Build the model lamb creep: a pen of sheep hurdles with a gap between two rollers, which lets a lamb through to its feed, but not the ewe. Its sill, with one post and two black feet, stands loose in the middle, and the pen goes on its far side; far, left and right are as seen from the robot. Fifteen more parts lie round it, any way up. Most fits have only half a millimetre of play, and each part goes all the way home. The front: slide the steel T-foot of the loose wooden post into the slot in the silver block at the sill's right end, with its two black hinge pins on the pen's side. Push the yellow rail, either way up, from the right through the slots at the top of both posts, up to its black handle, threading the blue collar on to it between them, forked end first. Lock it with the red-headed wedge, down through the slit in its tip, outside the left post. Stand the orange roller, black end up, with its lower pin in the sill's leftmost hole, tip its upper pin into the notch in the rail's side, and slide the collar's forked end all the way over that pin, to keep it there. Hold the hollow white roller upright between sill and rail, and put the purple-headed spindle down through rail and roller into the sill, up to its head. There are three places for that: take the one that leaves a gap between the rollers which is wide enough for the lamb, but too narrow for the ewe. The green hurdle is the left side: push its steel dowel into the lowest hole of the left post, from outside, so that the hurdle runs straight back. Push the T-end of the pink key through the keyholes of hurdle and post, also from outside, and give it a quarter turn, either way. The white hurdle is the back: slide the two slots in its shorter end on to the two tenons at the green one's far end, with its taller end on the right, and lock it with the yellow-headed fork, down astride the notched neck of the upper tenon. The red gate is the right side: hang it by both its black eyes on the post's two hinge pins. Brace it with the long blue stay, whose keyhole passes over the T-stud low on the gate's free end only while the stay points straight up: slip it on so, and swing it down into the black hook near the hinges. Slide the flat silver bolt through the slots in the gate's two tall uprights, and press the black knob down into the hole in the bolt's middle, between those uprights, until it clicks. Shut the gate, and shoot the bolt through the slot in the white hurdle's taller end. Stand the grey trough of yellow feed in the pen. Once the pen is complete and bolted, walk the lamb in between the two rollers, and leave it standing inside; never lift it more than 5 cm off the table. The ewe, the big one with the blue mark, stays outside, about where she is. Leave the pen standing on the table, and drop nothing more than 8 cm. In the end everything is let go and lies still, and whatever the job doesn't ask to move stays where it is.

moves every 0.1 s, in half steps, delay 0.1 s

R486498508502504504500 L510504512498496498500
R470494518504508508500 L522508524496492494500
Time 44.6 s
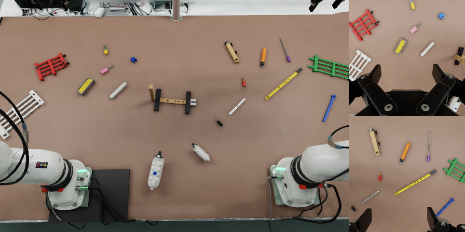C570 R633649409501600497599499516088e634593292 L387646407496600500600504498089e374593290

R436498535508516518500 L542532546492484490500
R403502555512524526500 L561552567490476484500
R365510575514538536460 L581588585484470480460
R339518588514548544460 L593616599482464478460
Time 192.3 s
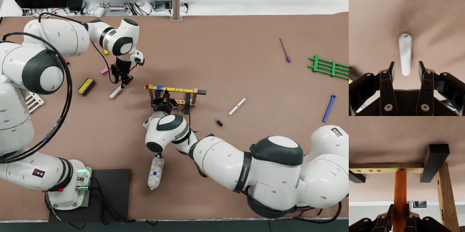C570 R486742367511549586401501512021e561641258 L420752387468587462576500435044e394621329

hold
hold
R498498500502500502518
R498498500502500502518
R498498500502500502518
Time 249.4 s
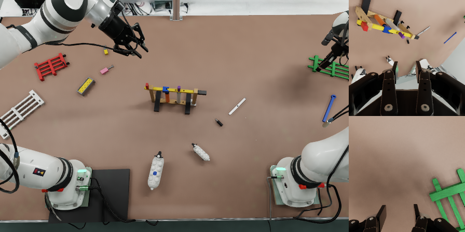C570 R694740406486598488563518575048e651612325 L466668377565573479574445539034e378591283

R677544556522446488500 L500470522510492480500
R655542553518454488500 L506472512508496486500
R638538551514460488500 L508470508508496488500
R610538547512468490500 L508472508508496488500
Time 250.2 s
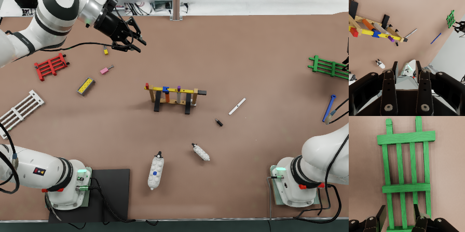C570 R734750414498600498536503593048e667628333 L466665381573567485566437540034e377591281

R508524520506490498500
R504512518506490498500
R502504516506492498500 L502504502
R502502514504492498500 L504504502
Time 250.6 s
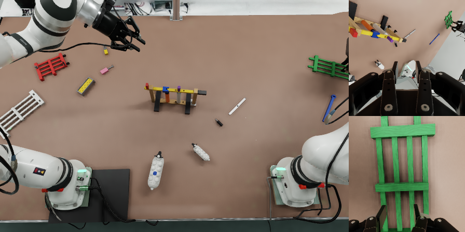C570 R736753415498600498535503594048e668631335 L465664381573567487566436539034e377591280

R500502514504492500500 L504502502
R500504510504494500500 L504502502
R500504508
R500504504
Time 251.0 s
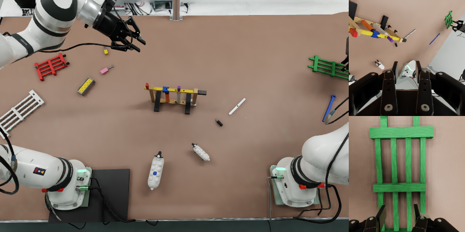C570 R736753417499600499532501595048e668631335 L466664381573567487566436539034e377591280

R500504502
hold
hold
hold
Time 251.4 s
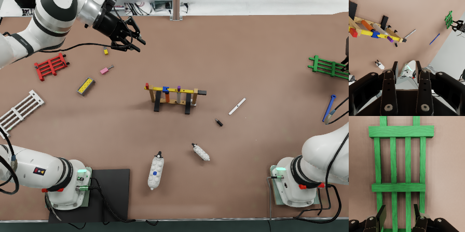C570 R736754417499600500531501595048e669632335 L466664381573567487566436539034e377591280

hold
R498510502
R496520502
R496530502
R496536502 L502498502
R498534502 L502496502
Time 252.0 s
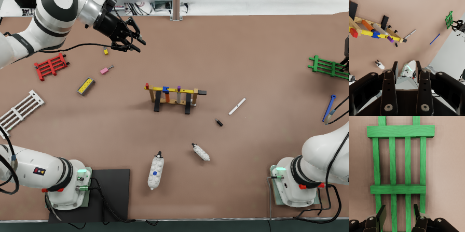C570 R735756417499600500531501595048e669633335 L466665381573567486566436540034e377591280

R500528502 L502496502
R500518502
R502510502
R500504502
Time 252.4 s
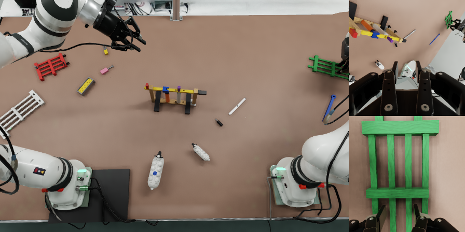C570 R735761417499600500531501595048e669635337 L466664381573567487566436539034e377591280

hold
R500502502
hold
R498504502
R500504502
R500504502
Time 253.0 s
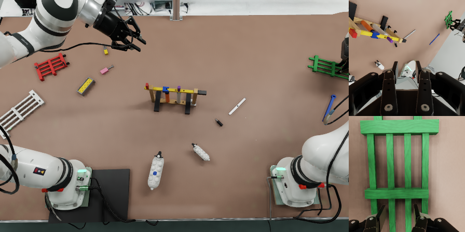C570 R735761417499600500531500595048e670636337 L466664381573567487566436539034e377591280

R500504500
R500504500
R500504500
hold
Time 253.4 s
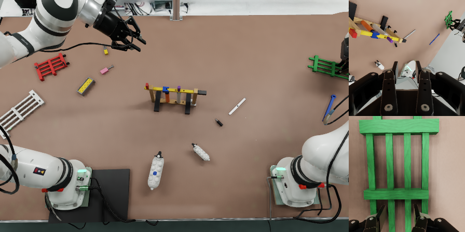C570 R735762417499600500531500595048e670636337 L466664381573567487566436539034e377591280

hold
R500500500500500500460
R500500500500500500460
R500500500500500500460
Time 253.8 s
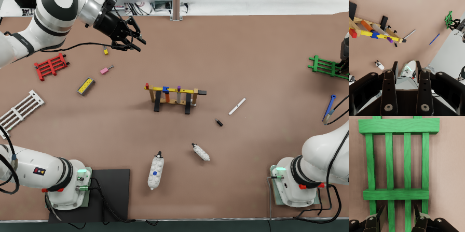C570 R735762417499600500531500595042e670636337 L466664381573567487566436539034e377591280

R500500500500500500463
R500500500500500500463
R500500500500500500463
hold
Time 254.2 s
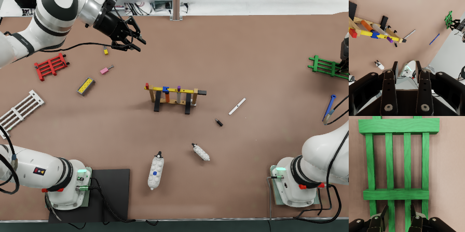C570 R735762417499600500532500595037e670636337 L466664381573567487566436539034e377591280

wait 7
R498482500
R496464500
R464438494498502502490
R432416483496504504490
R374404469492508510490
R324402452488512512490
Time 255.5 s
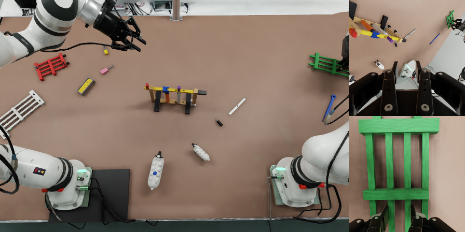C570 R733757419498600501531499595037e668633336 L466664381573567486566436539034e377591280

R289404438486516516490
R273410428484518516490
R271412420484520516490
R275416418484522516490
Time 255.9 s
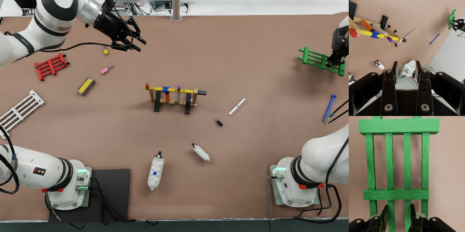C570 R706745417491600497535506593037e657620331 L466664381573567486566436539034e377591280

R281416416482522518490
R285416418482524518490
R291416420480524518490
R293416422480524516490
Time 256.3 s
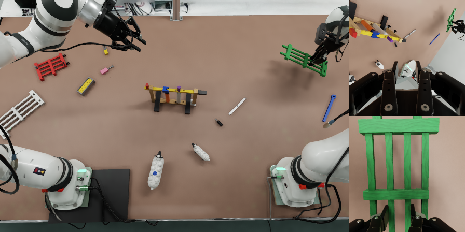C570 R674735411482598491542516589037e647608322 L466664381573567486566436539034e377591280

R295416422480522516490
R297416424480522516490
R299418424478522516490
R303418424478524514490
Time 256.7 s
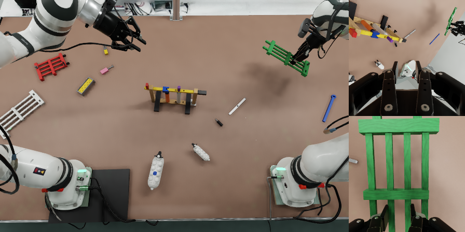C570 R643724406471595485547527584037e640601313 L466664381573567486566436539034e377591280

R305420426476524514490
R305420426476522512490
R307422428476522512490
R309424428476522512490
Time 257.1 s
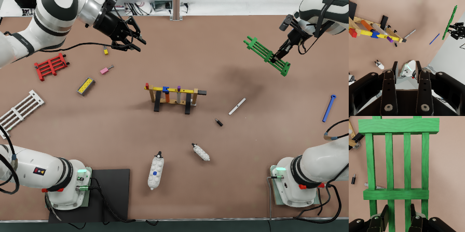C570 R612713400461590479552540576037e635598306 L466664381573567486566436539034e377591280

R311426428474522512490
R313426428474520510490
R313428432474520510490
R313428436474518510490
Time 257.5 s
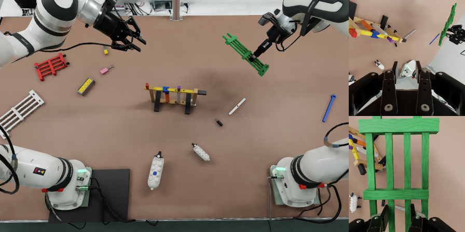C570 R582703393452584474554551567037e630596302 L466664381573567486566436539034e377591280

R311428440472518510490
R311432444472518508490
R311438446472516508490
R308446450472516508490
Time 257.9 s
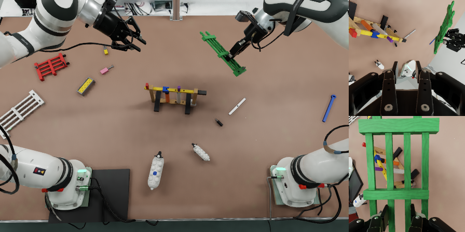C570 R552692386444577470555562557037e626596301 L466664381573567486566436539034e377591280

R304460456472514506490
R304470464472514506490
R316484470476514504490
R330494476478512504490
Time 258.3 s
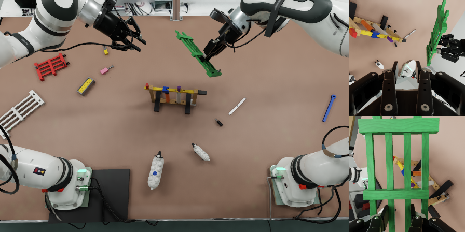C570 R522685379438570465553571546037e620598303 L466664381573567486566436539034e377591280

R358502481482512502490
R380506485484510500490
R404512487486508500490
R418514489488508500490
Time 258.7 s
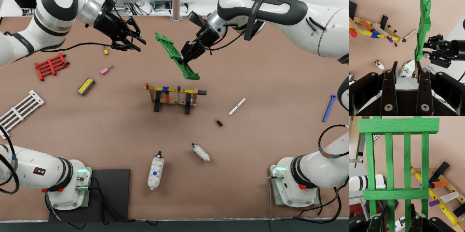C570 R501684375434565462552576539037e614602309 L466664381573567486566436539034e377591280

R442522491490506498490
R462528494492506496490e486520524
R478522494492504496490
R488512494494504496490
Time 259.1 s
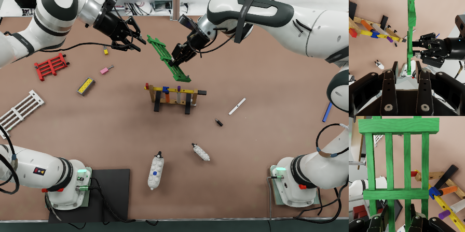C570 R493688375433563461552577537037e611606313 L466664381573567486566436539034e377591280

R496504496494504494490
R500500496496504494490
R498498494496504494490
R498500494496502494490
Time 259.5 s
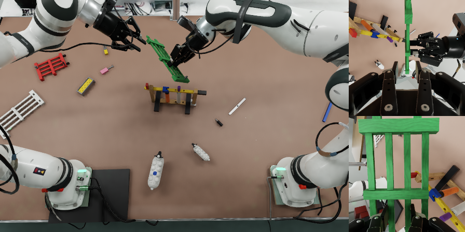C570 R492689375432562461552578535037e611606314 L466664381573567486566436539034e377591280

R500502494498502494490
R502504496
R504504498
R504504500
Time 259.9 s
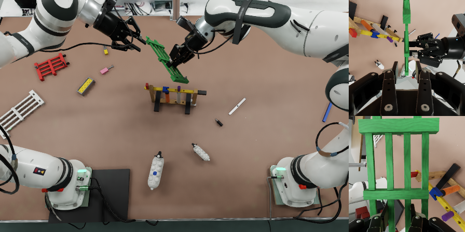C570 R492688374433563461553578534037e610606314 L466664381573567486566436539034e377591280

R504502500
hold
hold
hold
